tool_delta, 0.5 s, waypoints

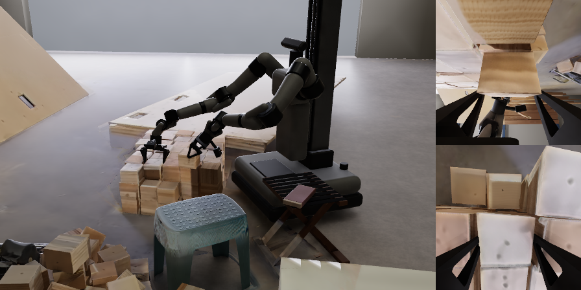R -313 828 2015, -8 95 -30, -99 -4 12, 89. L -122 757 1966, -62 77 15, -23 0 -97, 89. Camera 1050, 0 34 94, 100 0 0

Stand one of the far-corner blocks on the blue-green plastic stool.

R500498501501500500501 L500504500499500499501
